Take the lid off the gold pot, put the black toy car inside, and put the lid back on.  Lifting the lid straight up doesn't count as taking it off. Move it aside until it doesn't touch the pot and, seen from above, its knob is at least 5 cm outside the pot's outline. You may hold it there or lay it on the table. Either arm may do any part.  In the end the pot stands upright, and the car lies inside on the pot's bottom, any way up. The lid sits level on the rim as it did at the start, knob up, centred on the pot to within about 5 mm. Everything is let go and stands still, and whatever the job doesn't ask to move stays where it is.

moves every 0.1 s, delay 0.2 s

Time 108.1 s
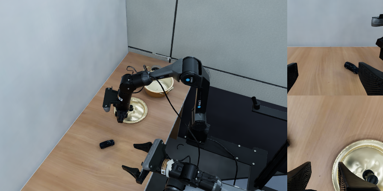C548 R469732421481598502498498600043 L485710364410521539540499592091

R486501471500486498500
R487501471500486498500
R488501473500487498500
R490501477500489498500
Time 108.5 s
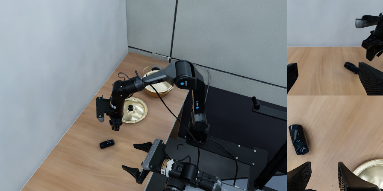C548 R464733412483598499483498598043 L485710364410521539540499592091

R491501479499490499500
R493500481499491499500
R493500483500492499500
R496500487500494499500
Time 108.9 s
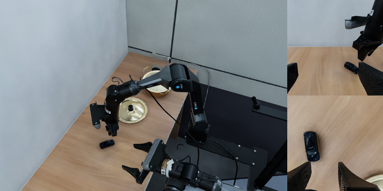C548 R460734406485599497472499596043 L485710364410521539540499592091

R497500489500495499500
R497500490500495499500
R497500489500495500500
R497500488500495500500
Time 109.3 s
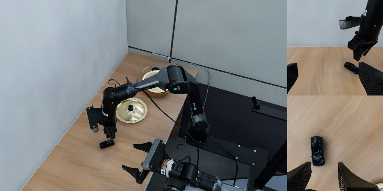C548 R458734403486599496468499595043 L485710364410521539540499592091

R497500488499495500500
R497500490499496499500
R499500493500497499500
R501500495
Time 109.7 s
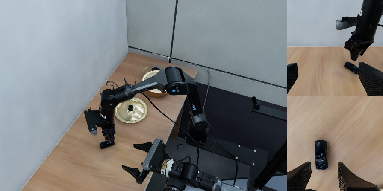C548 R457734400486599495464500593043 L485710364410521539540499592091

R501499496
R501499497
R501499497
R501500497
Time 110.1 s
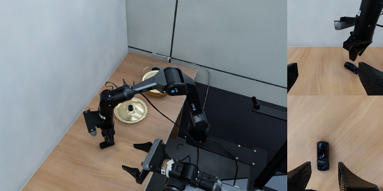C548 R457734399487599495463500593043 L485710364410521539540499592091

R501500497
R501500497
R501499497
R501499497
R501500498
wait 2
R502509496500500500500
R503519493500502500500
R502526493
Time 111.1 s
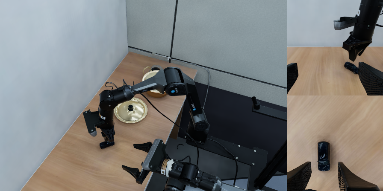C548 R457734399487599495463500593043 L485710364410521539540499592091

R500529494
R498526496
R497523498
R497519498
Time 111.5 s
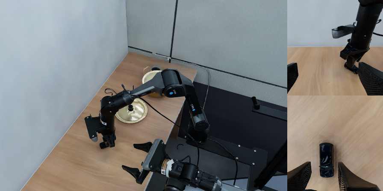C548 R457743397488599495464500593043 L485710364410521539540499592091

R498516498
R498511498
R499508498
R500505499500501501460
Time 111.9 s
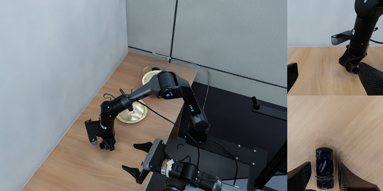C548 R457748397487599495464500593043 L485710364410521539540499592091

R500504499500501501460
R501503499500501501472
R501503499500500500473
R501503499500500500473
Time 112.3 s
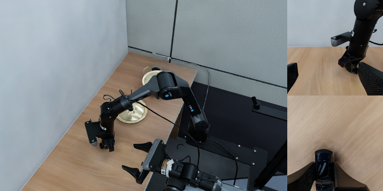C548 R456748397487599495465500594028 L485710364410521539540499592091

R501503499
R502490500
R503477501
R505457502501501502490
R504440502501501505490
R512440515502502506490
R520447528503502505490
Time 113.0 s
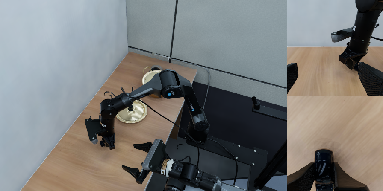C548 R458736397485599496465499594028 L485710364410521539540499592091

R526467537504502502490
R529484541504501500490
R529494540504500498490
R528497539503500498490
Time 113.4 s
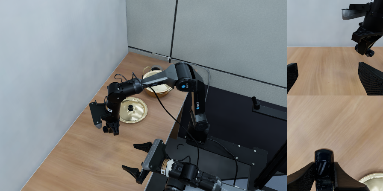C548 R464725406482598498468496595028 L485710364410521539540499592091

R528497538503500499490
R528498538503500499490
R519498526
R518498526503500500490
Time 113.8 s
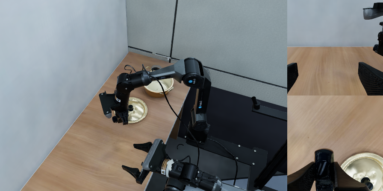C548 R473725419485599501469495595028 L485710364410521539540499592091

R521499530
R525499536503500499490
R517498526
R517498526
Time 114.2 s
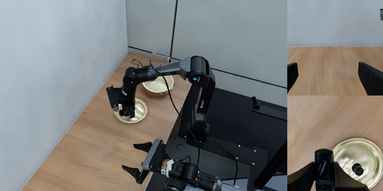C548 R480725428486599502470494595028 L485710364410521539540499592091

R521498529503500500490
R526499535503500499490
R518499524
R519499525
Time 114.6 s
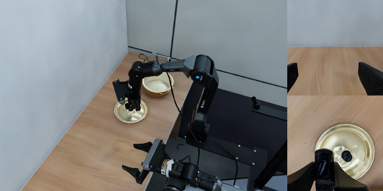C548 R486724437487599504470492595028 L485710364410521539540499592091

R522499528503500499490
R527499534503500499490
R519499524
R520499525502500499490
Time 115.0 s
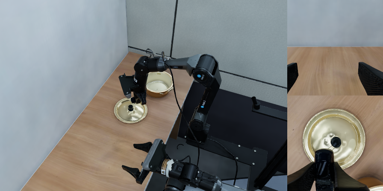C548 R492724446488599506471491595028 L485710364410521539540499592091

R522499528503500499490
R527500534503500498490
R520500523
R520499524
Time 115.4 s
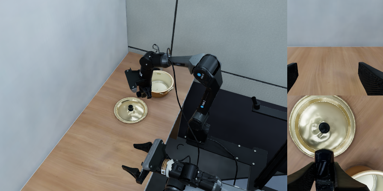C548 R498724456489599508472489595028 L485710364410521539540499592091

R522499528502500499490
R524499531503500498490
R525499533503500498490
R523499533503500499490
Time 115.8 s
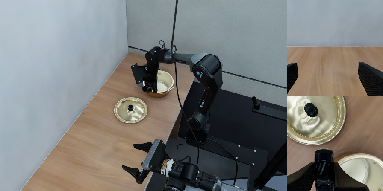C548 R505724464490599510472488595028 L485710364410521539540499592091

R519500527
R515500523502499499490
R512500521
R510499520502500499490
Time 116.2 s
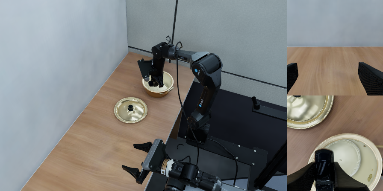C548 R512724473492599511473487595028 L485710364410521539540499592091

R508499515
R507499512
R507499511
R507500511
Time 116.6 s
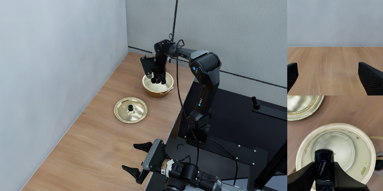C548 R515724478492599512473486595028 L485710364410521539540499592091

R507500510
R506500509502500500490
R506499509
R504499508
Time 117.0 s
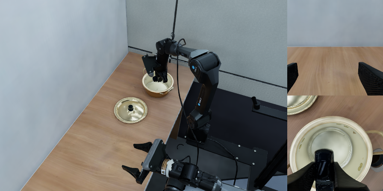C548 R517724481493599512473486595028 L485710364410521539540499592091

R502499506
R501499505
R500499504
R500499504
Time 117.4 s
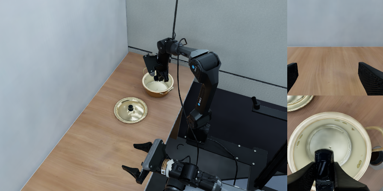C548 R518724482493599513473486595028 L485710364410521539540499592091

R500499504
R500499504
R500499504
R500499504
R500499503
R500499502
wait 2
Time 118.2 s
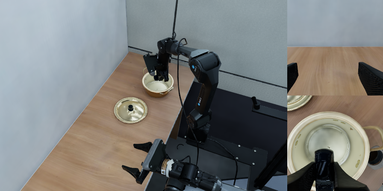C548 R518724482492599513473485595028 L485710364410521539540499592091

R499511504498500498490
R498522506496500497490
R497531508494500496490
R497534508494500496490
R497532507495500497490
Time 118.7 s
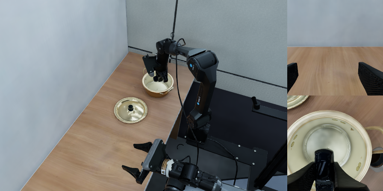C548 R517730484495599509472490596028 L485710364410521539540499592091

R498529506497500498490
R499525504
R500522502
R501520499
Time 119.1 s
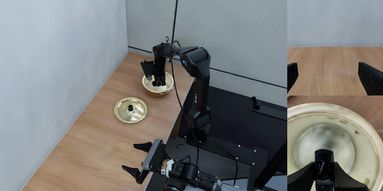C548 R516740486498600505472494596028 L485710364410521539540499592091

R502518498
R502514497
R502510497
R503506497498500499514
